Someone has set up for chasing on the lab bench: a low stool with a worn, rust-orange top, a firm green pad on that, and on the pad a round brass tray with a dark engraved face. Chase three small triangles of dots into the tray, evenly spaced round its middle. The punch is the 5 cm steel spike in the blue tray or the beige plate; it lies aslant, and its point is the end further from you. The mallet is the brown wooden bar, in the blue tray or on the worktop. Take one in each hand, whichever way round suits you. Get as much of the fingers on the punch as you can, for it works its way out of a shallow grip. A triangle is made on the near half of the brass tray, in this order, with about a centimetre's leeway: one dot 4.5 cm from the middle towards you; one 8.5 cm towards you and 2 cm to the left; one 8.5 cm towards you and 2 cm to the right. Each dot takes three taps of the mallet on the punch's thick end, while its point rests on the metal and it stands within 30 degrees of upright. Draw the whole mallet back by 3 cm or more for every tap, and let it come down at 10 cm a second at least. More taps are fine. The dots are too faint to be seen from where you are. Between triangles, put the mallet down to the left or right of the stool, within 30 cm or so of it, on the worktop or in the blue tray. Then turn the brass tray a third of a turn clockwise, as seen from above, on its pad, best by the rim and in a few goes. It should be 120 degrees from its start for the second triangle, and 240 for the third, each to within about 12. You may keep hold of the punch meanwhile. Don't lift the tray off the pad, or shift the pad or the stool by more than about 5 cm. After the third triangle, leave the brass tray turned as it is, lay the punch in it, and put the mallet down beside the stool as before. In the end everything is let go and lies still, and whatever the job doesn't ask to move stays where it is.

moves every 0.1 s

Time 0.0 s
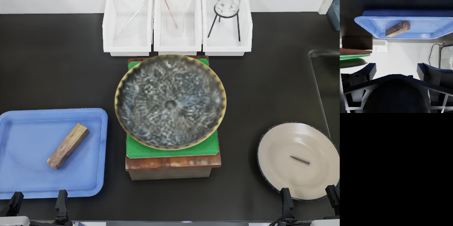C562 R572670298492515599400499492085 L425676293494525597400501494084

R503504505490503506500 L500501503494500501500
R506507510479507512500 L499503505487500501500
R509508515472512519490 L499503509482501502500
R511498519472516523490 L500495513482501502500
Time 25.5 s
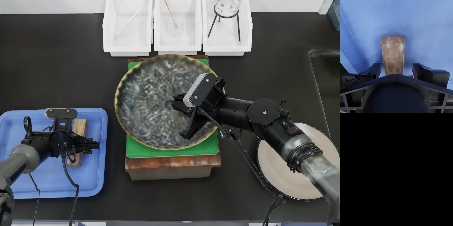C562 R500659345426549546450504414005 L429708337500591542400499502064

L505450502523490490500
L507437507533484485500
L511436509538478481500
L514438509540476479500
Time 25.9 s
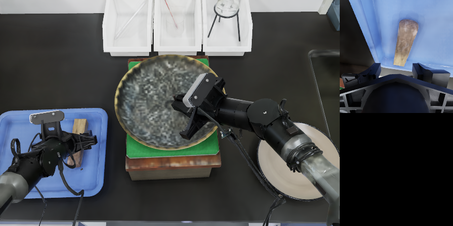C562 R500659345426549546450504414005 L433693337503577564401513490064

L521439508538475480495
L525437507537475481495
L533439506533476483482
L540441504529476485484
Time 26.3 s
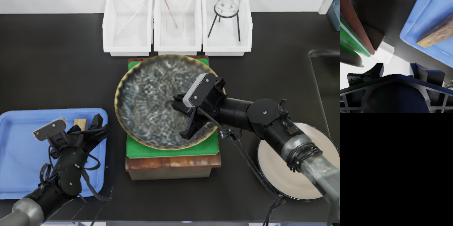C562 R500659345426549546450504414005 L447675339497544590414545475049

L541450503521478488479
L539459503515479490486
L522475503509486496493
L508485502505492501500
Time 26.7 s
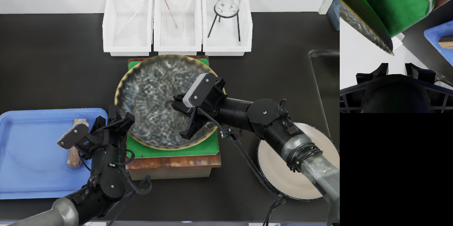C562 R500659345426549546450504414005 L460665339484532593428561466032

L500491503504497505500
L499492505504499506500
L501491505504501506500
L502491505504501505500
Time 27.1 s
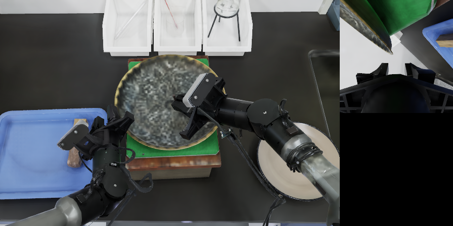C562 R500659345426549546450504414005 L459664339480532593428560464032

L502492504503502505500
L501494503503501503500
L501496502
L500498501
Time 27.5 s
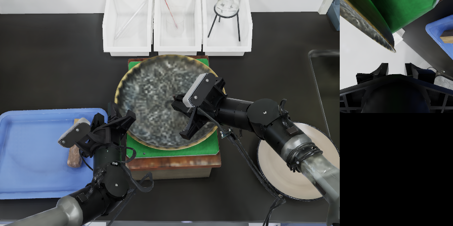C562 R500659345426549546450504414005 L459663340481529594426558467032

hold
hold
hold
L505509501499499498500
L511517503498498496500
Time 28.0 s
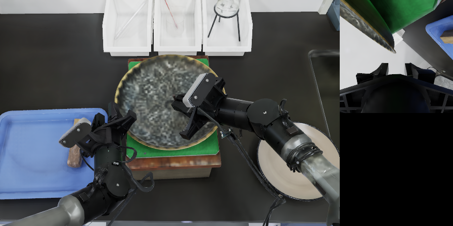C562 R500659345426549546450504414005 L460664340480529594426558466032

L515520505498498496500
L516519506499499497500
L511512505500499498491
L507507503500499499491
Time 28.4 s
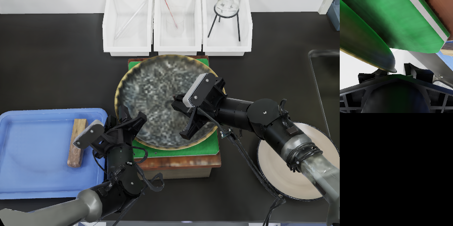C562 R500659345426549546450504414005 L465670342480531593428559465028

L504501502501499499472
L501499501501499499475
L496498508501506499490
L492499516501513500492
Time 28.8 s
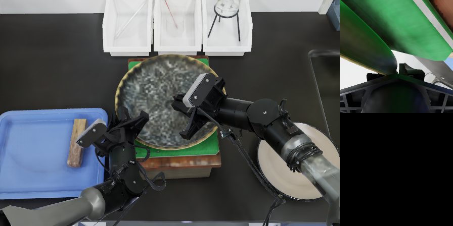C562 R500659345426549546450504414005 L466671343481530593428560466009

L492499521501518500492
L490498522500519500492
L490497520500517500492
L490496519501516500492
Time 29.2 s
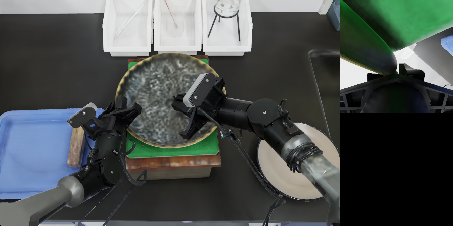C562 R500659345426549546450504414005 L465670352502529596423562483008

L492495516501514500492
L494493515502513499492
L496492514502512499492
L498491515502512498492
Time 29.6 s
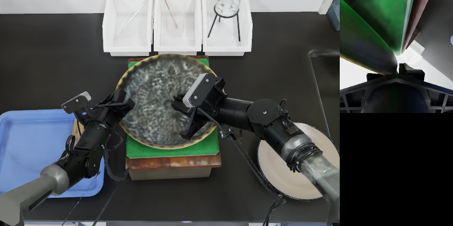C562 R500659345426549546450504414005 L464670357522529593422562499008

L498491516502511498492
L499490517502511497492
L499489517502511497492
L499489518502511497492
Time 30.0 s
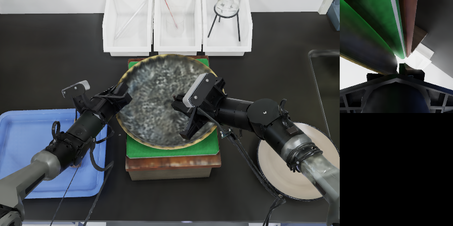C562 R500659345426549546450504414005 L465670363536529588423562511008

L499488519502512497492
L501487520502513497492
L503485522503516496492
L505483524503517496492
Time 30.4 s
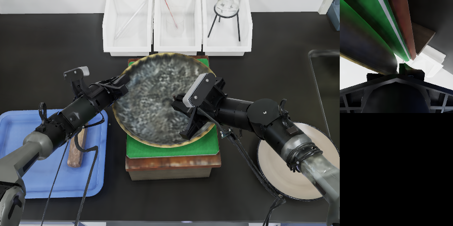C562 R500659345426549546450504414005 L467670369553529579426562526008

L507480525503518496492
L508477526504518496492
L503477519504510495524
L498477512504502495524
